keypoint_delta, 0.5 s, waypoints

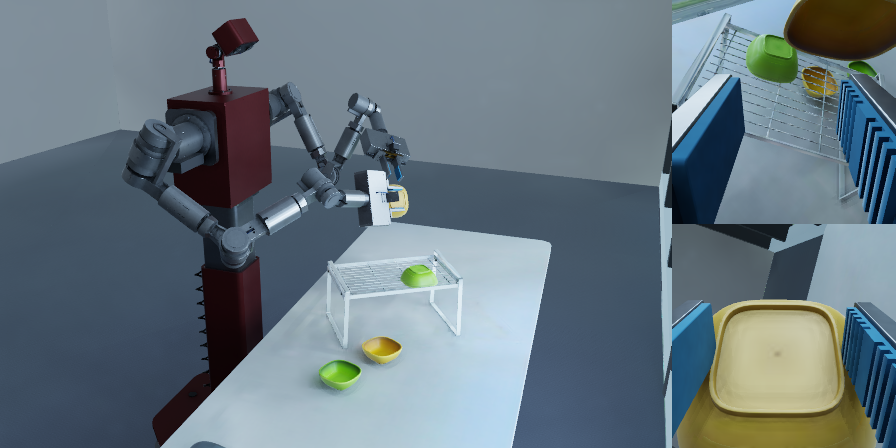R 172 580 1789, 62 25 75, 10 91 -39, 48. L 173 559 1964, 16 48 -86, -88 -32 -35, 34. Camera 939, 0 34 94, 100 0 0

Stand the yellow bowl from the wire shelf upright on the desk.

R484471496512502482494429532 L516490464477442486477432462
